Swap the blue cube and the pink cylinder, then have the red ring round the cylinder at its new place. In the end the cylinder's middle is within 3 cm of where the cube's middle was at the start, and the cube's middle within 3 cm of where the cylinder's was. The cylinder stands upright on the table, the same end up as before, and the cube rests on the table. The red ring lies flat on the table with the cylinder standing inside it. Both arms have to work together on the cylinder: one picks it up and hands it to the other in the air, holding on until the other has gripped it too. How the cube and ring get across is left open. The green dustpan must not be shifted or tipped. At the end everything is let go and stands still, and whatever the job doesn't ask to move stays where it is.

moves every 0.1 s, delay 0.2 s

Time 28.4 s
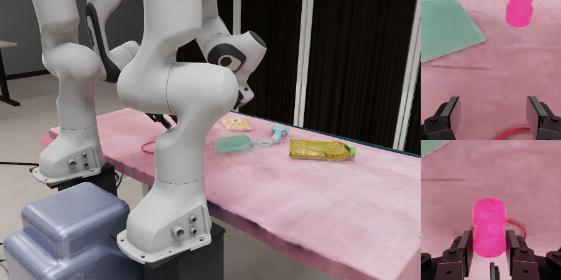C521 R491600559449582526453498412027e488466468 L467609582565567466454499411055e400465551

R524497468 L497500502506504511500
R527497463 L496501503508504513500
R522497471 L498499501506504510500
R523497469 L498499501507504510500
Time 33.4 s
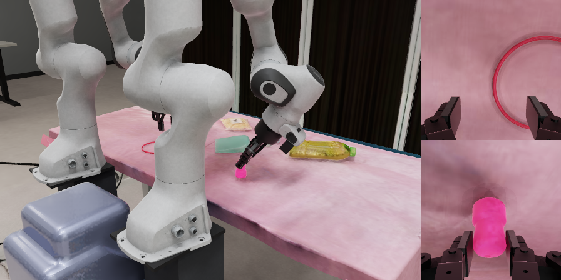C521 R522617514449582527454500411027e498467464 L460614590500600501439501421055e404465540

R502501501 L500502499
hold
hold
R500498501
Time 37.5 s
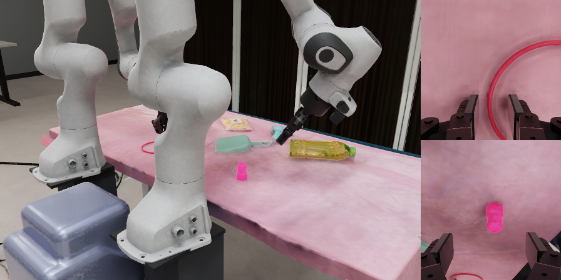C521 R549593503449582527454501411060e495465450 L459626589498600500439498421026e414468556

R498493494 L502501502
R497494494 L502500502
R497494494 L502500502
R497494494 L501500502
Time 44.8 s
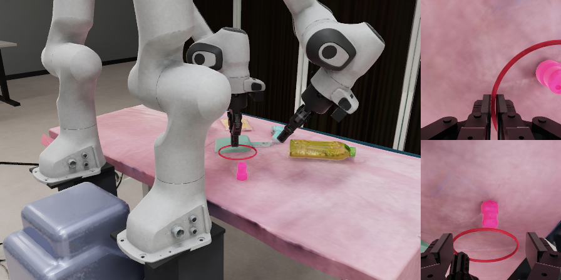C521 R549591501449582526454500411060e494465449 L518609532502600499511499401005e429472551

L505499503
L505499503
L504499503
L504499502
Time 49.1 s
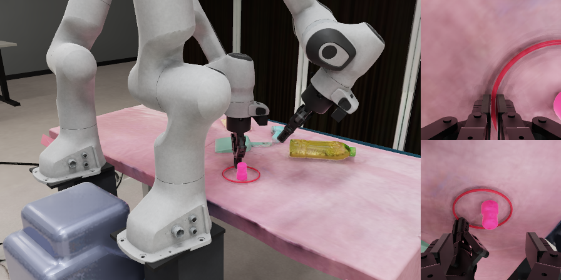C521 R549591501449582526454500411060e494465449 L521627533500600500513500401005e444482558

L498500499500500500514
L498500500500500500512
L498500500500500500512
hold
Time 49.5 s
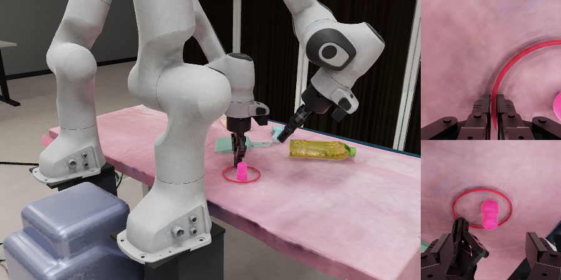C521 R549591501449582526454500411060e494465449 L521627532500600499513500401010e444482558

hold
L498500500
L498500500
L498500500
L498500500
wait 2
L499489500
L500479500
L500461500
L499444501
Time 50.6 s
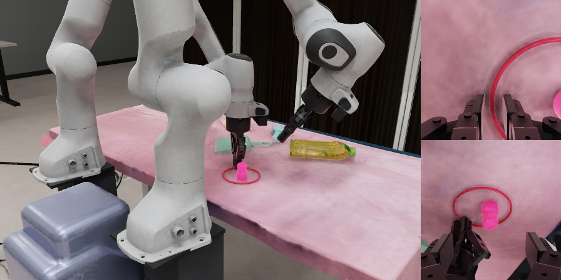C521 R549591501449582526454500411060e494465449 L520627532500600499513499401017e443481558

L496438504
L493440507503502501500
L490457507503502501500
L488475505502502502500
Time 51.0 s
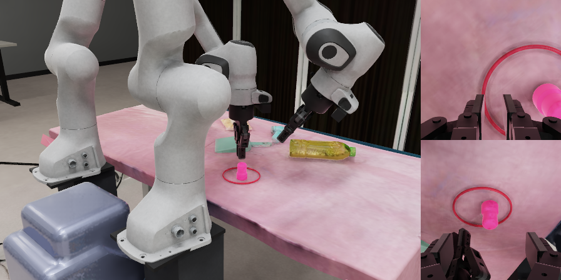C521 R549591501449582526454500411060e494465449 L523615531501600498514497401017e437477555

L487489503
L488497501499501503500
L490498500499501503500
L492497500499501503500
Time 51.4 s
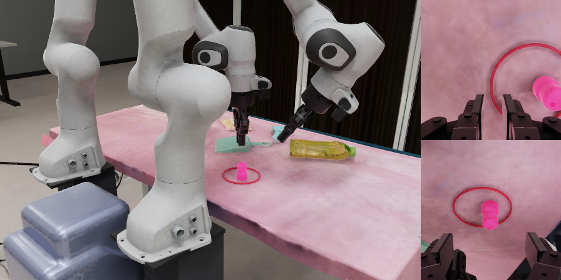C521 R549591501449582526454500411060e494465449 L522607532502600501514501401017e431472551

L494496499498501502500
L495495499
L495495500
L495495500
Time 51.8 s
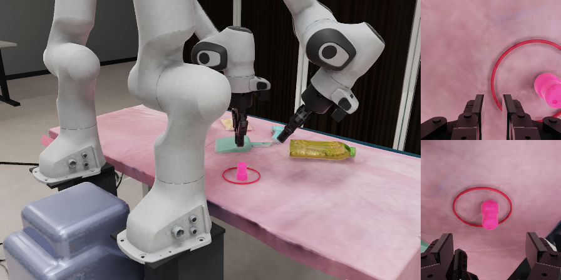C521 R549591501449582526454500411060e494465449 L522608533502600501514501401017e431472551

L495495499
L495495499
L495495499
L495495499
L495495499
L495496500
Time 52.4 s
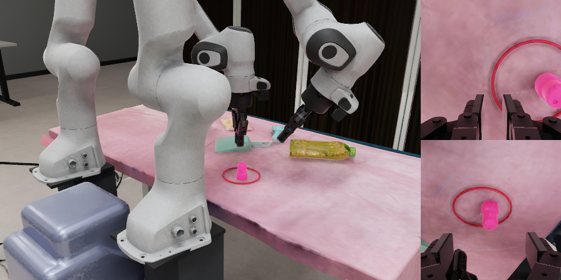C521 R549591501449582526454500411060e494465449 L522608533502600500514500401017e430472551

L495496501
L496496501
L497497501
L497497500
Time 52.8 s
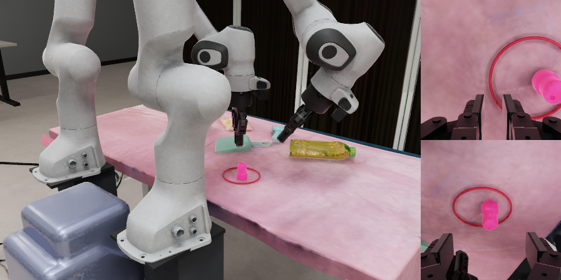C521 R549591501449582526454500411060e494465449 L521607532501600499513499401017e430472551

L497498501
L497498501
L497498501
L498498501
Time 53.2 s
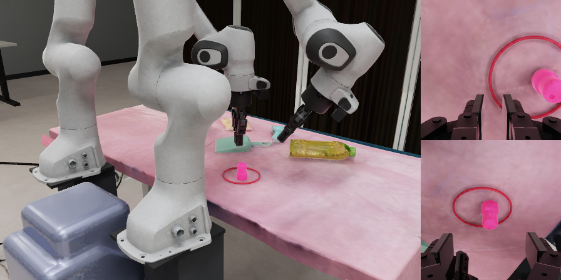C521 R549591501449582526454500411060e494465449 L521607532501600499513499401017e430472551

L498497501
L498498501
L498498501
L498498500
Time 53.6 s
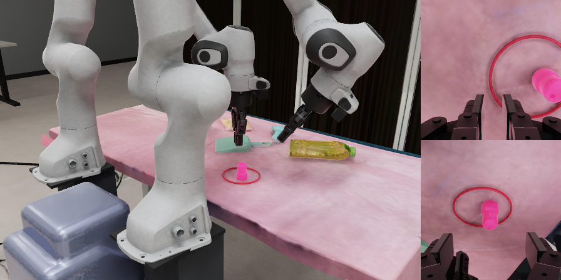C521 R549591501449582526454500411060e494465449 L521607532500600499513499401017e430472551

L498498500
L499498500
L499498500
L499498501
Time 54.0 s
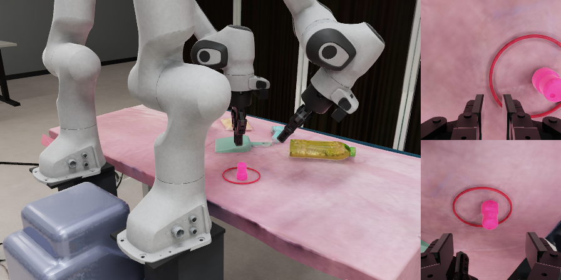C521 R549591501449582526454500411060e494465449 L521607532500600499513499401017e430472551

L499499501
L499499501
L499499500
done
